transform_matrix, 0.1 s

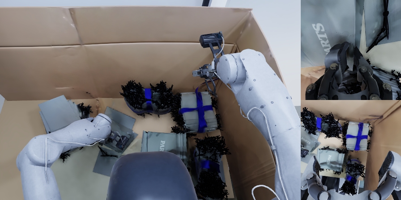R 557 -239 546, 55 7 -83, 16 -99 2, 120. L 461 220 46, 5 4 -100, -87 49 -3, 8. Camera 78 -6 1226, 47 -1 -88, -3 -100 0
right matrix: 0.819 0.158 0.552 0.557 0.141 -0.987 0.074 -0.239 0.557 0.018 -0.830 0.546; gripper: 0.120
left matrix: -0.490 -0.870 0.052 0.461 -0.870 0.492 0.036 0.220 -0.057 -0.027 -0.998 0.046; gripper: 0.008

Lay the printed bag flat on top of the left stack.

right matrix: 0.818 0.158 0.552 0.557 0.141 -0.987 0.073 -0.239 0.557 0.018 -0.830 0.546; gripper: 0.121
left matrix: -0.574 -0.813 0.100 0.467 -0.815 0.579 0.026 0.225 -0.079 -0.067 -0.995 0.098; gripper: 0.000
